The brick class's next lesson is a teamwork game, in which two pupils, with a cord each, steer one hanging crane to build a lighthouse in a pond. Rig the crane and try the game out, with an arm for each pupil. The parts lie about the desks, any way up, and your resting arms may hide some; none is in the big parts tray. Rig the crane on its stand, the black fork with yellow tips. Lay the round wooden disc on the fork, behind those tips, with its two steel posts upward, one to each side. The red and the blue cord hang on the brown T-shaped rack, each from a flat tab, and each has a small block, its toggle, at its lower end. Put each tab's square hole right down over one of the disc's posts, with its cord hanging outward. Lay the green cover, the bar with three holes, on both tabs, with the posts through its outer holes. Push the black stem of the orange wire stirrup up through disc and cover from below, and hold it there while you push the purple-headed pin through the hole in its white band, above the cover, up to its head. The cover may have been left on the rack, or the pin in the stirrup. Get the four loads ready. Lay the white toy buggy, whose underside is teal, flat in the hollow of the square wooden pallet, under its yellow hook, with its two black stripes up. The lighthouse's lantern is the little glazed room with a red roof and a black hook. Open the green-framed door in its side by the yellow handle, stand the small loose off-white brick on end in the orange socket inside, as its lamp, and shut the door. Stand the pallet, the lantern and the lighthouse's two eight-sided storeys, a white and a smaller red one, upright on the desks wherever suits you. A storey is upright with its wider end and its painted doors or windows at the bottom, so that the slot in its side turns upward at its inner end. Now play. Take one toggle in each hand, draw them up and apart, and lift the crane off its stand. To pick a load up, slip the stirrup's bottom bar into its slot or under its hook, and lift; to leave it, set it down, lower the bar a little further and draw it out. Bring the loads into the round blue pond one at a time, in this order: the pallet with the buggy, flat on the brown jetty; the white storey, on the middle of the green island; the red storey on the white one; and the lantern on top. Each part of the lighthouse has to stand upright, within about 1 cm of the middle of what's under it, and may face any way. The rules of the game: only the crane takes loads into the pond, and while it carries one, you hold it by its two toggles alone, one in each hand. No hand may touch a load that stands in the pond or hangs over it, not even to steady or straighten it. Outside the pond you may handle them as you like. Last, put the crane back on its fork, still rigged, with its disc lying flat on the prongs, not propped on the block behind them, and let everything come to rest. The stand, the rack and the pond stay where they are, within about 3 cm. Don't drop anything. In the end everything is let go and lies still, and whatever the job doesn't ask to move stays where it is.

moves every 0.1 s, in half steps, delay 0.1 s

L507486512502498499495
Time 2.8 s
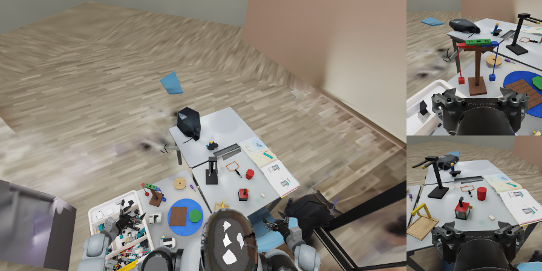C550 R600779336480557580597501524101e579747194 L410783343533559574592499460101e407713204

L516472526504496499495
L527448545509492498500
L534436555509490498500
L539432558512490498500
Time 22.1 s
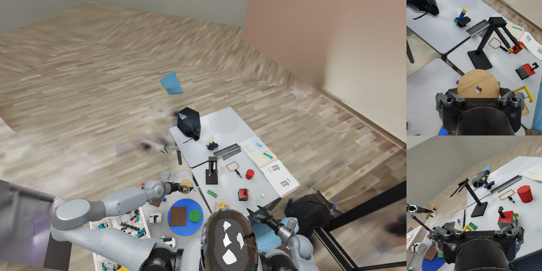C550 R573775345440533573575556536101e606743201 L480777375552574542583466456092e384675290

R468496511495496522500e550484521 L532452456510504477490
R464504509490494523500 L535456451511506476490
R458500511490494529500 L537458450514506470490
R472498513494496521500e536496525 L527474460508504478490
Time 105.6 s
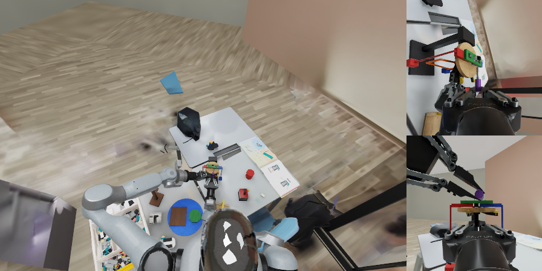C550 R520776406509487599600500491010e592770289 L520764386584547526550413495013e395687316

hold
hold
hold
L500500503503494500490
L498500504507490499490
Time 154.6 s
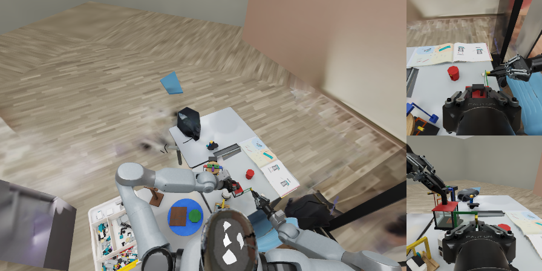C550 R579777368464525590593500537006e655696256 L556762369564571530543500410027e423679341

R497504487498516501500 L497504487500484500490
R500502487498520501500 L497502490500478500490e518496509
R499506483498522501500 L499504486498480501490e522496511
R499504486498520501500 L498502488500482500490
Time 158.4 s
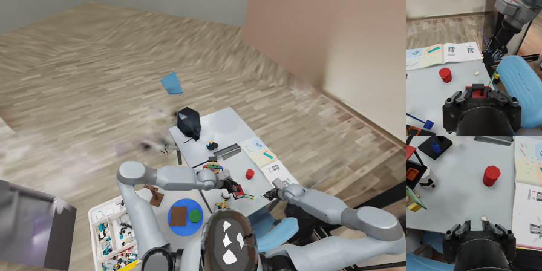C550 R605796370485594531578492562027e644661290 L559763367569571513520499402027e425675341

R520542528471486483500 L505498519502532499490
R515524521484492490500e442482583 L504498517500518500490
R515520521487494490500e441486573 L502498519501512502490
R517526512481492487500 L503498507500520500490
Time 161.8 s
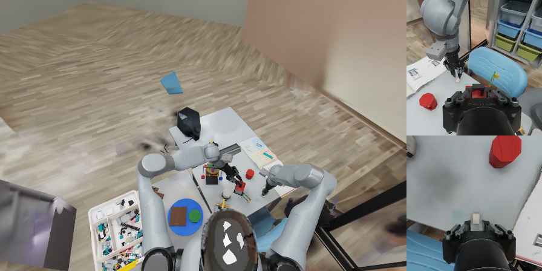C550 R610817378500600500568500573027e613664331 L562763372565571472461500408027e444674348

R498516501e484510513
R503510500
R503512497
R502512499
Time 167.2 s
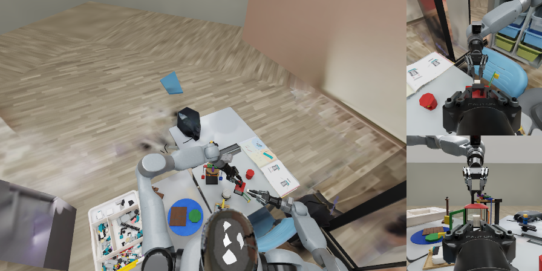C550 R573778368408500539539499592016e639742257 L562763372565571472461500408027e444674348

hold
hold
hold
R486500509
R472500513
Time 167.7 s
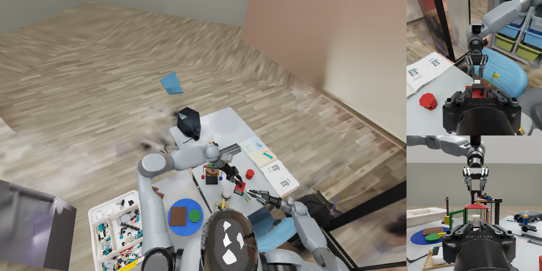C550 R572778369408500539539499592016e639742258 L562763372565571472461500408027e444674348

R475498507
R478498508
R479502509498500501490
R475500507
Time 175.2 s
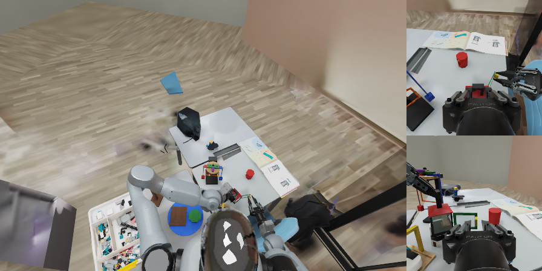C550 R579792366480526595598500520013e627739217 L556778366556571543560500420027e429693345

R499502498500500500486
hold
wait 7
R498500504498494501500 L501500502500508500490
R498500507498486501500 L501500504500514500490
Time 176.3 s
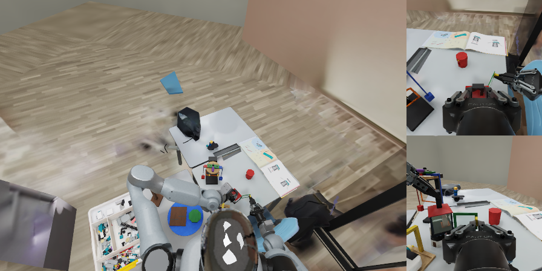C550 R579792366479526594598501521006e628738218 L556778366557571541558500419027e428692344

R499498514502476499500 L504498512500524500490
R500498518502470499500 L504496515500532500490
R498496520502466499500 L504496517502534499490
R498496520502466499500 L505496516502534499490
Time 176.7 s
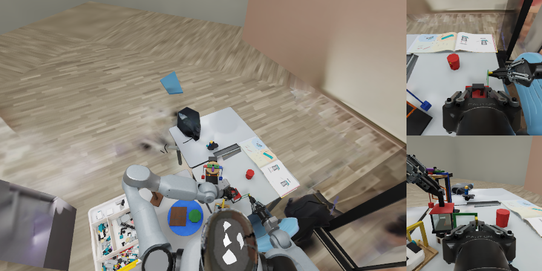C550 R578792368460526588591501541006e634735225 L556778367565571527539500408027e426688343

R498498520502468499500 L507498515500532500490
R496498521502468499500 L507498518500532500490
R495500519500468500500 L508498516500534500490
R496498521502468499500 L510498515502532499490
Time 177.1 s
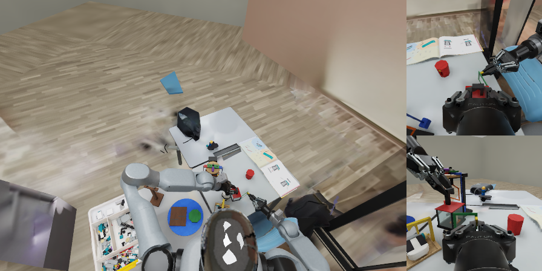C550 R576792371439526575578501563006e640734236 L558778369570571509514499401027e427684343

R496498521502468499500 L510498515502532499490
R496498521502468499500 L511498514500534500490
R498496523502470499500e492532560 L513496516502534499490
R498496523502472499500e488532558 L511496517502530499490
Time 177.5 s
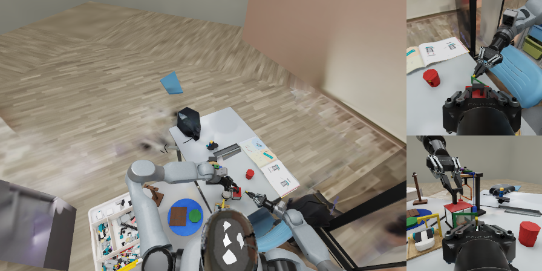C550 R573792374422525558560500580006e641738247 L560778370570571491488500401027e433682346

R500498518500484500500 L506498513500518500490
R501498514500486500500 L507498512501514502490
R495500509500480500500 L507500505501520502490
R497498515502480499500 L509498508502522499490
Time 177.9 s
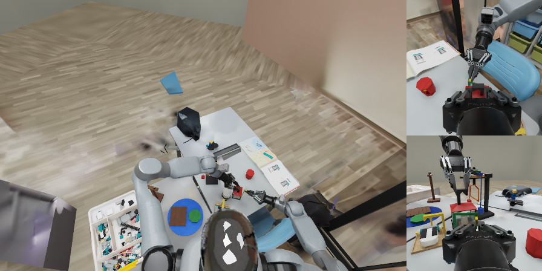C550 R571792375414525543545500589006e639743258 L561778371567571479470500404027e441682348

R500498516502484499500 L508498509500520500490
R500500513500486500500 L506500508500516500490
R502502509500492500500 L505500506500508500490e512512506
R505502506 L501500504e501512502
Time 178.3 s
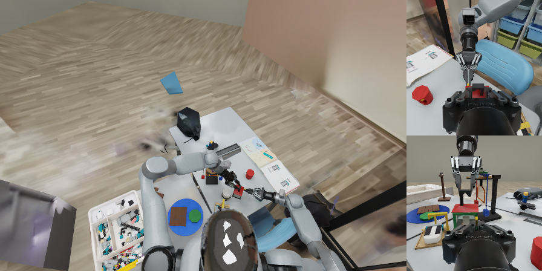C550 R571792377410525536537500593006e637745264 L562778373565571473462500408027e445683350

R504500502
R503500503
R503500503
R503500503
R504500502
R504500502
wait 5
R501500502500502500518
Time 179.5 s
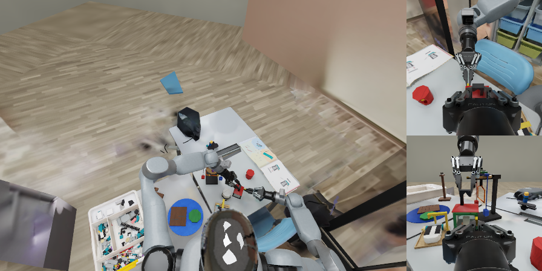C550 R570792377410525536537500593006e637745265 L562778373565571473462500408027e445684350

R501500502500502500518
R500500500500500500513
R497498497
R496496498
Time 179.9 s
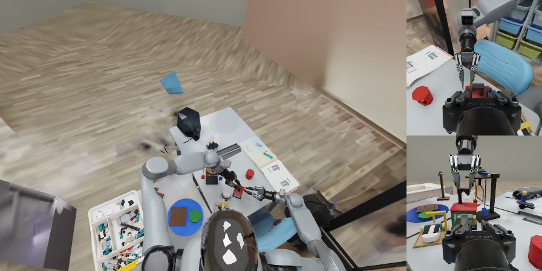C550 R571793377411525537538500593022e637744265 L562777372565571473462500408027e445684350

R496496498
R496496498
R517490489
R537484483
R556482477
R560480472
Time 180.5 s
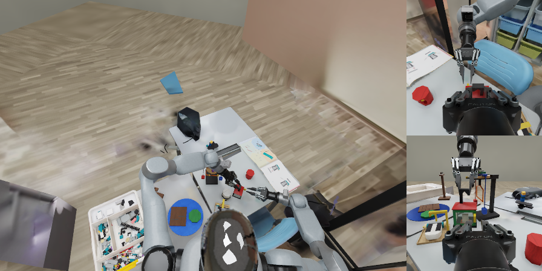C550 R578790375410525536537500593022e639742263 L562777373565571473462500408027e445684350

R557482475
R557484475 L506508501500494500490
R558482473 L513514500500488500490e489520499
R559484475e522462490 L512514496500488500490e489524499
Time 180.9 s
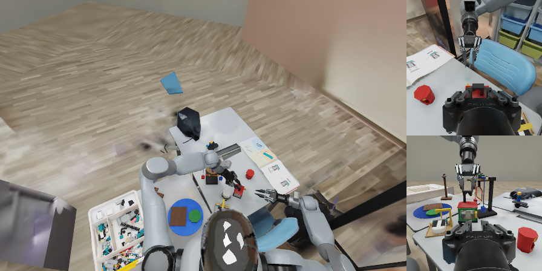C550 R591787369410525536537500593022e643736260 L563779373566571476466500406027e444685350

R552484478e521462494 L523520500499480498490
R548488477 L534530504499470498490
R524492485 L535538495497468500490
R506498495 L532532492497472500490
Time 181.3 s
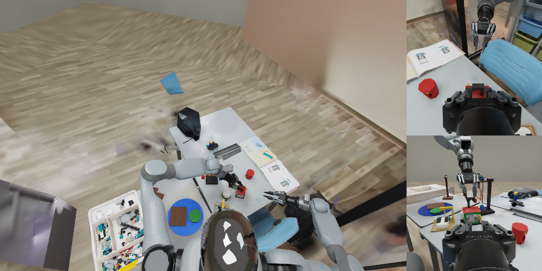C550 R601784366411526537538500593022e646730259 L570786374570571492488500401027e443691350

R495498497 L523516494500484500490
R493498498e509480505 L519514495500486500490
R493496498e511478507 L521514501499482498490e502528499
R496498498 L518518493499486498490
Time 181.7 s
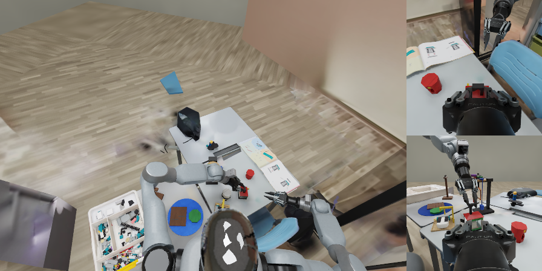C550 R601785365411526537538500593022e647729259 L573790375570571500500500400027e443696350

R494494499 L516512495500488500490
R494494499 L513506497500492500490
R494496499 L512504496499494498490
R494496499e508484507 L510508500499492498490
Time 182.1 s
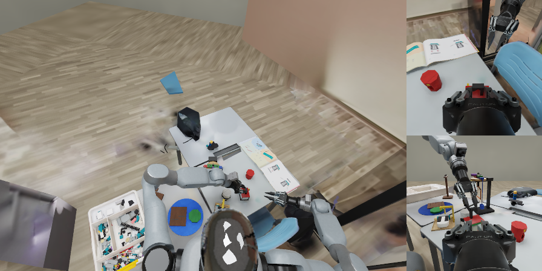C550 R601784365410525537538500593022e648727260 L576792375570571506508500400027e444700349

R494496499e508482507 L510508500500492500490
R496496498 L510506497500494500490e513498503
R494494499 L510504497499494498490e513494503
R494496499 L506504498
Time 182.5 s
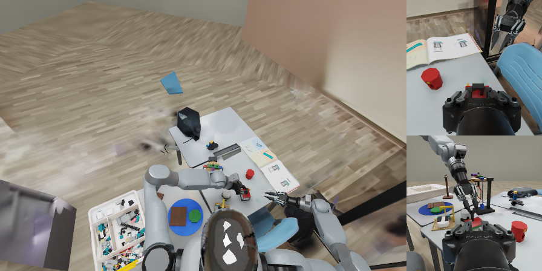C550 R601784365411526536538500593022e649725260 L577794374570571509513500401027e445701350

R494496499
R494496499
R494496499
R494496499
R494496499
R496496501
R496498501
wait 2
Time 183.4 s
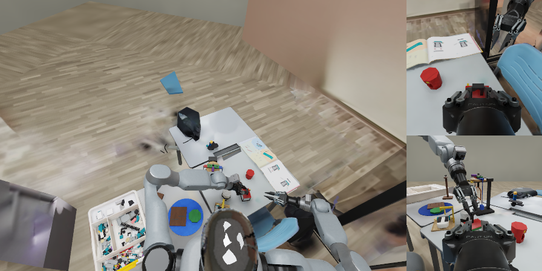C550 R600784365410525536538500593022e649725260 L578794374570570509513500401027e446701350

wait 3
L498510501
L498518501
L496522501
L496520498499500498490
L497516500
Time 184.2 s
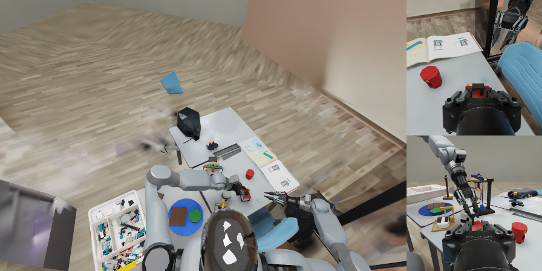C550 R600784365410525536538500593022e649725260 L577797375571570509513500401027e446702350

L496516498e507498502
L497516500e507494502
L497512500
L497508503
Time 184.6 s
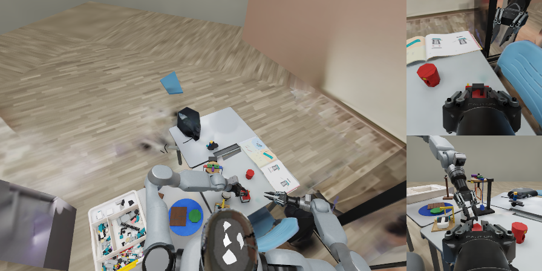C550 R600784365410525536538500593022e649725260 L577799374571570508512499401027e447702350

L498506501
L498504501
L500504500
L500504500
L499504498
L499504498
L499504498
L499504498
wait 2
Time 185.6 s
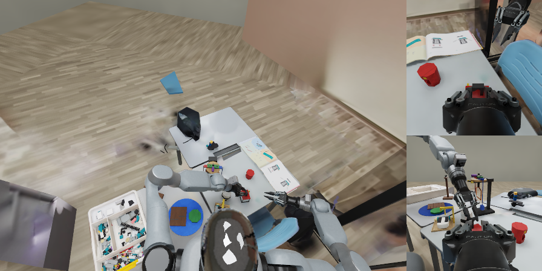C550 R600784365410525536538500593022e649725260 L577800374571570509513499401027e447702350

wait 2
L498500501500500500524
L498500501500500500524
L500500500500500500520
L498502501500500500507
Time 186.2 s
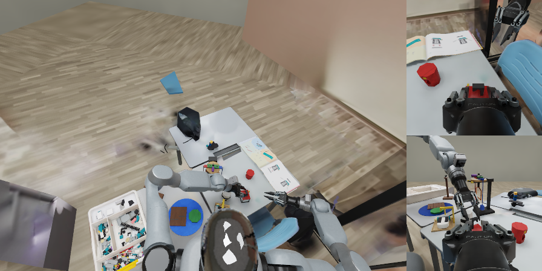C550 R600784365410525536538500593022e649725260 L577800374571570509513500401048e447702350

hold
hold
hold
R500510523497506497540 L482484497
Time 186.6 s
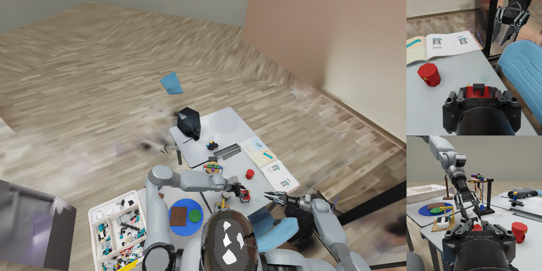C550 R600784365410525536538500593022e648726261 L577800374571570509513500401049e446701350

R499520547497510493540 L464466493
R498524561495512491540 L462462495
R500524567494514489528 L471468493
R500526570494514489516 L472470491
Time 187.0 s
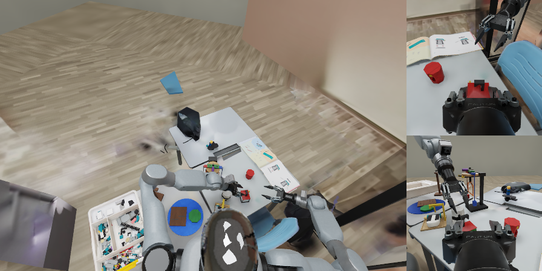C550 R600789377416533543545501589073e647729264 L570794374571570509513500401049e440698349

R500514541498508494507 L483480495
R500514541498508494500 L496492495
R505526557495514491500 L502498496
R499524568495514491500
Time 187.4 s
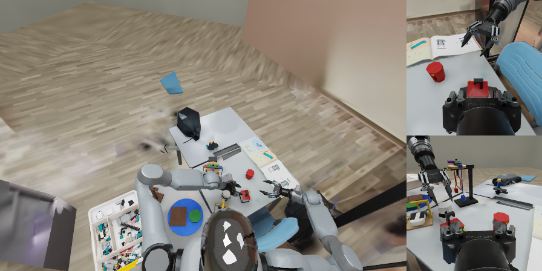C550 R600793388421538548552501585079e645732269 L568792373571570509513500401049e438696348

R499516540496508495500
R503512542498508494500 Le505488503
R506524549495512491500 Le505488503
R499518550498510494500
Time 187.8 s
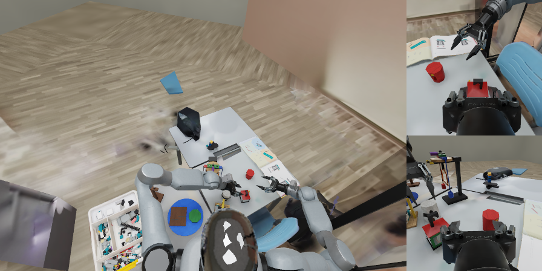C550 R599798397427544552558501581079e643735274 L568791373571570509513499401049e438695348

R502516540496508495500
R506512529496508495500
R503508523499506496500
R502510519
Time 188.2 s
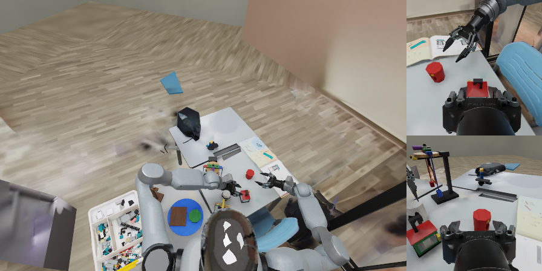C550 R599800404431547555562500578079e641737278 L568791373571570509513499401049e438694348

R500508518499504498500
R504508515497504497500
R503506513497504497500
R503504513
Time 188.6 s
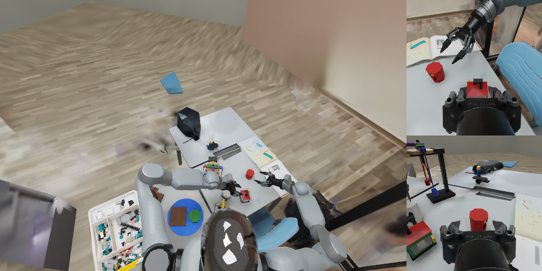C550 R599801407433549556564500577079e639738280 L568791373571570509513499401049e438694348

R502506512500502497500
R503506513500504497500
R502504509
R503504503
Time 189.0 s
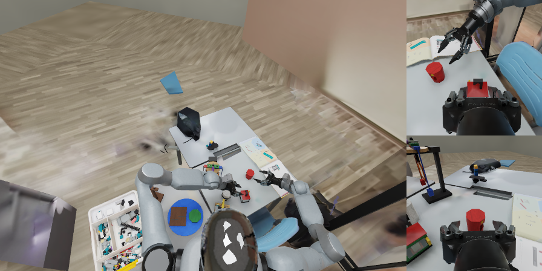C550 R599802409434549557565500576079e639738281 L568791373571570509513499401049e438694348

hold
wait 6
R485512510500502500500
R474520519
R473518511498502501500
